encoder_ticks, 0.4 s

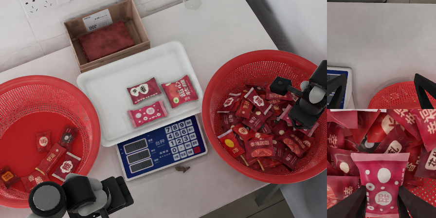R joints -70 62 -96 -84 69 45 -19, 326 -371 45, -4 5 -100, 45 -89 -7, 35. L joints -14 78 -18 -140 -30 -48 -83, 312 190 130, 1 2 -100, -2 100 2, 89. Camera 48 159 1181, 37 -17 -91, -42 -91 0
1248,2753,959,1094,2831,2563,1836,35,1890,2934,1842,459,1712,1498,1099,89

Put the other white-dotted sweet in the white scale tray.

1212,2763,957,1067,2830,2583,1826,31,1890,2934,1842,459,1712,1498,1099,89
